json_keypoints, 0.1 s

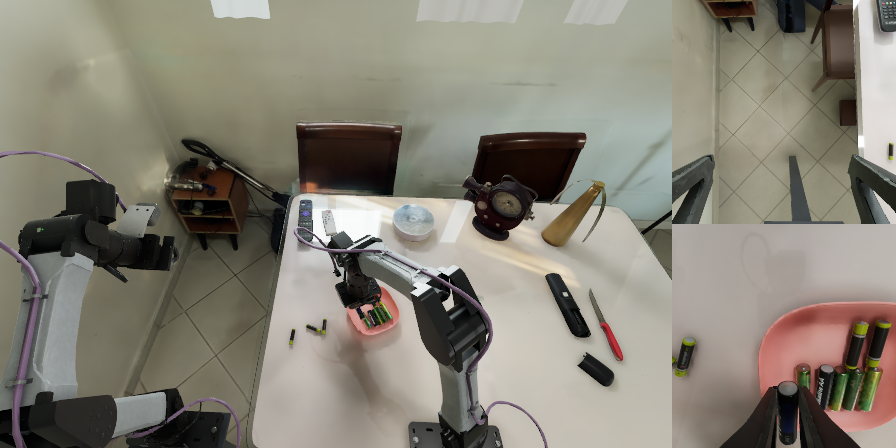R 302 -91 64, 1 -1 -100, 43 -90 1, 13. L 277 356 305, 48 1 -88, -1 -100 -2, 90. Camera -109 -49 885, 64 2 -76, 4 -100 0
{"right": {"points": [301.5, -90.3, 183.7, 295.0, -76.1, 63.6, 309.5, -106.2, 63.9]}, "left": {"points": [218.9, 355.0, 410.2, 276.3, 301.3, 304.3, 277.7, 410.9, 306.1]}}

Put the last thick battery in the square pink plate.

{"right": {"points": [300.9, -87.2, 178.5, 295.5, -74.3, 58.5, 307.8, -100.2, 58.6]}, "left": {"points": [218.8, 355.1, 410.2, 276.2, 301.4, 304.3, 277.5, 411.0, 306.1]}}
